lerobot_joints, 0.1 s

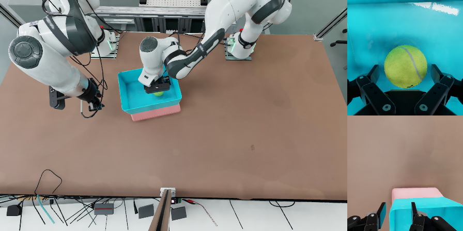R joints 29 15 -10 -91 3 100 96, 566 -300 323, -11 -3 -99, -96 -24 12, 45. L joints -33 42 -29 -83 22 119 -79, 405 -68 142, 0 0 -100, 21 -98 0, 88. Camera 839 30 935, -32 0 -95, -2 100 0
{"right_j1.pos": 29.3, "right_j2.pos": 14.9, "right_j3.pos": -9.5, "right_j4.pos": -91.0, "right_j5.pos": 2.7, "right_j6.pos": 99.8, "right_j7.pos": 95.6, "right_grip.pos": 51, "left_j1.pos": -33.2, "left_j2.pos": 41.7, "left_j3.pos": -29.1, "left_j4.pos": -82.9, "left_j5.pos": 21.6, "left_j6.pos": 118.9, "left_j7.pos": -79.2, "left_grip.pos": 100}

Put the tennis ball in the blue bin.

{"right_j1.pos": 29.3, "right_j2.pos": 14.9, "right_j3.pos": -9.5, "right_j4.pos": -91.0, "right_j5.pos": 2.7, "right_j6.pos": 99.8, "right_j7.pos": 95.6, "right_grip.pos": 51, "left_j1.pos": -33.1, "left_j2.pos": 40.3, "left_j3.pos": -29.6, "left_j4.pos": -81.4, "left_j5.pos": 20.9, "left_j6.pos": 116.0, "left_j7.pos": -79.1, "left_grip.pos": 100}
